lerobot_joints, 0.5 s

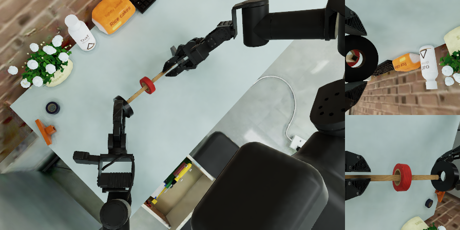R joints -30 -67 64 -91 -20 -15 30, 432 -193 81, 30 72 -62, 94 -11 33, 12. L joints -3 39 -40 -110 113 3 11, 443 13 129, 68 -66 -31, 16 -28 95, 80. Camera 199 22 998, 11 -12 -99, -73 -69 0
{"right_j1.pos": -30.4, "right_j2.pos": -67.1, "right_j3.pos": 63.9, "right_j4.pos": -91.3, "right_j5.pos": -20.1, "right_j6.pos": -15.0, "right_j7.pos": 30.1, "right_grip.pos": 11, "left_j1.pos": -3.2, "left_j2.pos": 38.6, "left_j3.pos": -40.0, "left_j4.pos": -110.5, "left_j5.pos": 112.7, "left_j6.pos": 3.2, "left_j7.pos": 11.3, "left_grip.pos": 74}

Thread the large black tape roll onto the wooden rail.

{"right_j1.pos": -30.4, "right_j2.pos": -67.1, "right_j3.pos": 63.9, "right_j4.pos": -91.3, "right_j5.pos": -20.1, "right_j6.pos": -15.0, "right_j7.pos": 30.1, "right_grip.pos": 0, "left_j1.pos": -5.3, "left_j2.pos": 31.9, "left_j3.pos": -44.0, "left_j4.pos": -106.6, "left_j5.pos": 108.2, "left_j6.pos": 1.1, "left_j7.pos": 12.3, "left_grip.pos": 36}
